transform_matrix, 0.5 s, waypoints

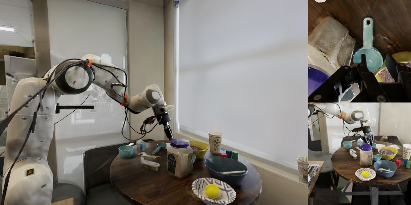R 614 124 113, 23 -32 -92, 58 80 -13, 38. Camera 154 -576 390, 44 90 -6, 90 -44 0
matrix: -0.778 0.584 0.232 0.614 0.506 0.801 -0.320 0.124 -0.373 -0.131 -0.919 0.113; gripper: 0.038

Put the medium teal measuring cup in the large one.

matrix: -0.779 0.581 0.237 0.602 0.503 0.804 -0.318 0.118 -0.375 -0.128 -0.918 0.078
